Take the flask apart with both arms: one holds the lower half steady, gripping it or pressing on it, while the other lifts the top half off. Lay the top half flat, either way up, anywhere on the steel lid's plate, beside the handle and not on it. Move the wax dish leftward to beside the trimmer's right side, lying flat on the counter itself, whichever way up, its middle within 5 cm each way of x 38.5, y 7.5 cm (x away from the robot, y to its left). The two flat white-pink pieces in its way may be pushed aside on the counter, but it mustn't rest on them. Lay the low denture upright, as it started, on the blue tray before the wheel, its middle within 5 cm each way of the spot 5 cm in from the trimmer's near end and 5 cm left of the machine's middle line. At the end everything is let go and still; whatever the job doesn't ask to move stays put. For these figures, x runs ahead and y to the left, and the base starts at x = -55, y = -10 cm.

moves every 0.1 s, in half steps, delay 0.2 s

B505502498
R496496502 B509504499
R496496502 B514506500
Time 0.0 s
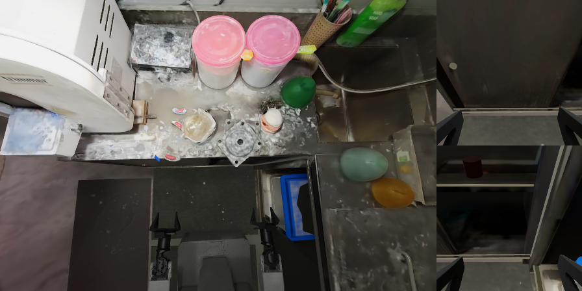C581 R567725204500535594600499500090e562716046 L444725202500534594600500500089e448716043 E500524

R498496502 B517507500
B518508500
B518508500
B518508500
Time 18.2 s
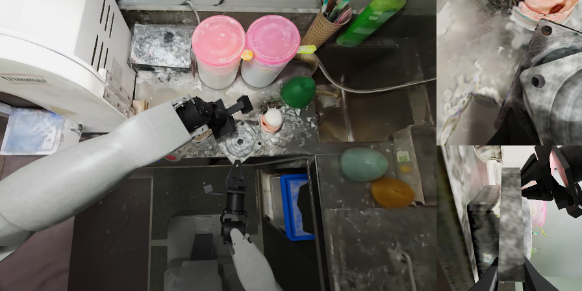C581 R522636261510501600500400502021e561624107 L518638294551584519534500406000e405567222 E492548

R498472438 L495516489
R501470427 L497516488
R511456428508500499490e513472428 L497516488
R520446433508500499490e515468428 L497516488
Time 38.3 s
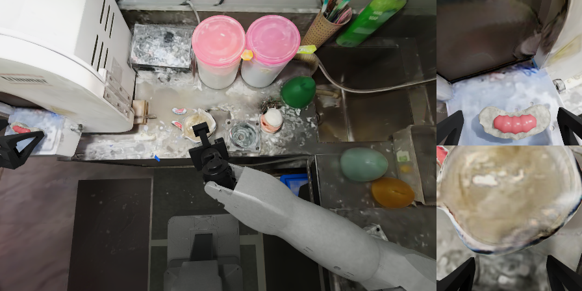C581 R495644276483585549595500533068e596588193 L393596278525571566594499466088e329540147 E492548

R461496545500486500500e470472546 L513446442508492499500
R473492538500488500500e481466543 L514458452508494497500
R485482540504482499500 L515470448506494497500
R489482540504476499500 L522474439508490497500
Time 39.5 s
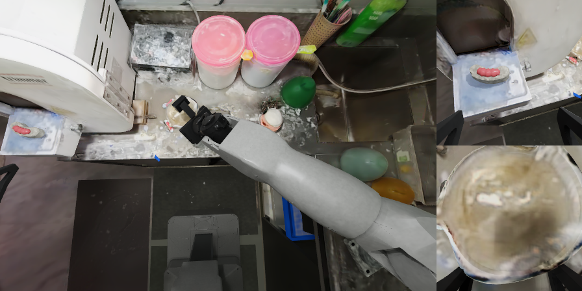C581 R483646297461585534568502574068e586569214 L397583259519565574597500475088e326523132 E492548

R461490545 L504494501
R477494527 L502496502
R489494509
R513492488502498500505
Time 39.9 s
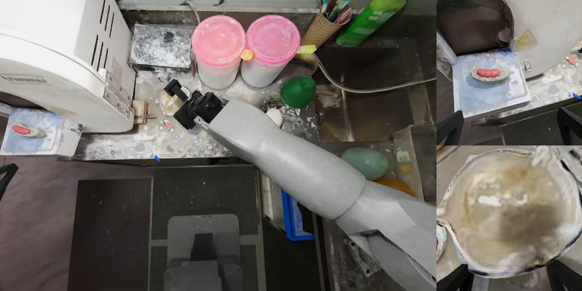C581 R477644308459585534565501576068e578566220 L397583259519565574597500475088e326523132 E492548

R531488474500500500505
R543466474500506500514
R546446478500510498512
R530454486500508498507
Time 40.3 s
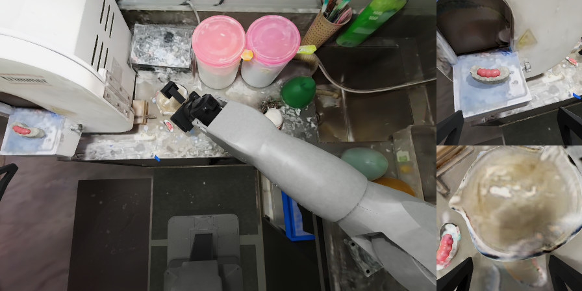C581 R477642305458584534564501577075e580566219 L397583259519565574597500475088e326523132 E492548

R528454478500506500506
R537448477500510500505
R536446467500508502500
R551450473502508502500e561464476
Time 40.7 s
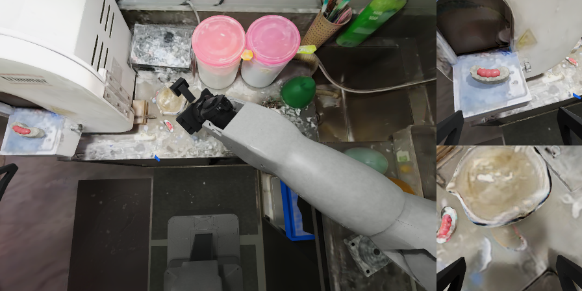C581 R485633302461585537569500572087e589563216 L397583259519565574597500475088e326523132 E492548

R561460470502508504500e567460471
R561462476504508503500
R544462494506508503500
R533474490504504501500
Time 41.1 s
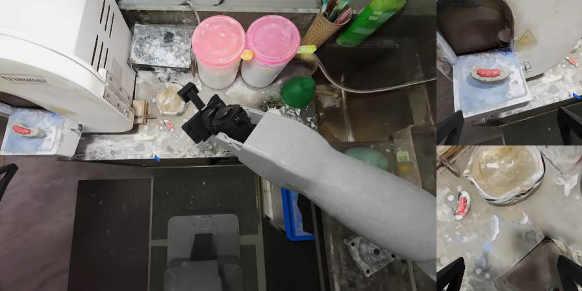C581 R492625294461584539572501569088e599559211 L397583259519565574597500475088e326523132 E492548

R526482485504504503500e530476484
R524484483e530476484
R525482491504502501500
R524480497
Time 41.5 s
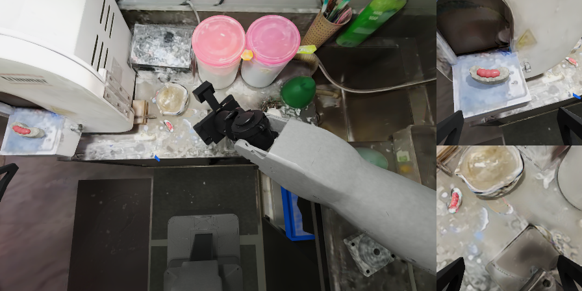C581 R499620292461581543575501566088e607556206 L397583259519565574597500475088e326523132 E492548

R522486497504504501500
R518490498
R513490494
R513490494502502502500
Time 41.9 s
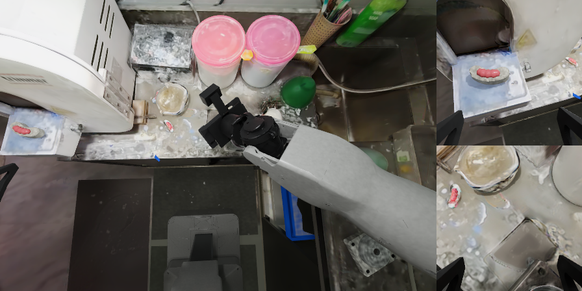C581 R503618291461580545576500565088e611554204 L397583259519565574597500475088e326523132 E492548

R513490494
R510494499
R506498499
hold
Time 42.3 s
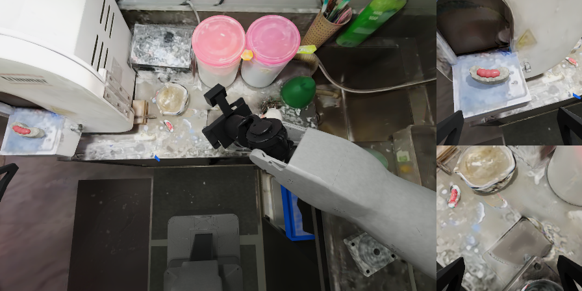C581 R505616290460579547576500564088e613554202 L397583259519565574597500475088e326523132 E492548

hold
hold
hold
hold
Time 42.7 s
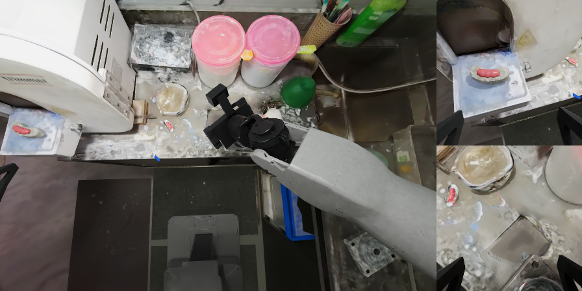C581 R506616290460579547577500564088e613553201 L397583259519565574597500475088e326523132 E492548

hold
hold
hold
hold
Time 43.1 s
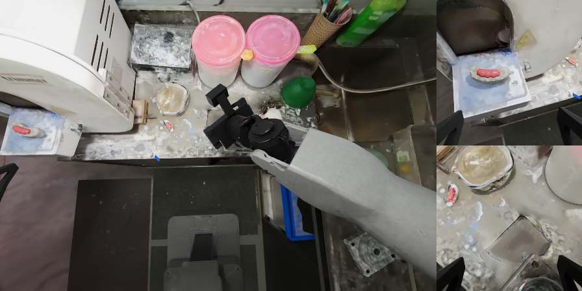C581 R506617290461579547577500564088e613553201 L397583259519565574597500475088e326523132 E492548

hold
hold
hold
hold
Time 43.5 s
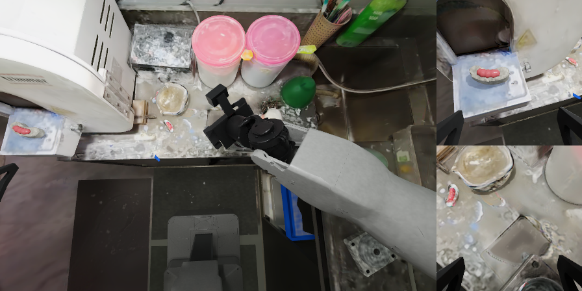C581 R506617290461579547577500564088e613553201 L397583259519565574597500475088e326523132 E492548

done
